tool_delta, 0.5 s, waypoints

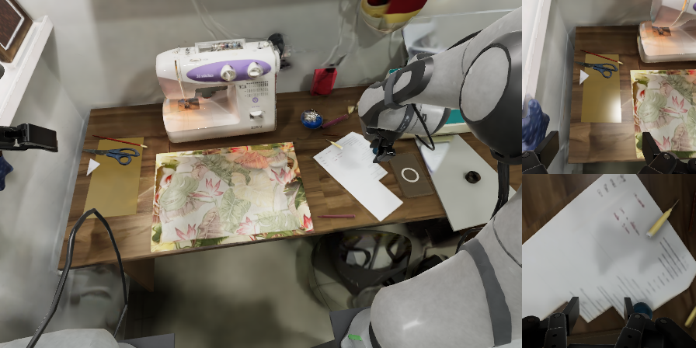R 383 743 571, 0 100 4, 2 -4 100, 53. L -392 425 323, -4 88 48, 99 -1 11, 88. Camera 817, 3 84 55, 100 -3 0

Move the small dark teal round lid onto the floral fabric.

R469545514505499500499
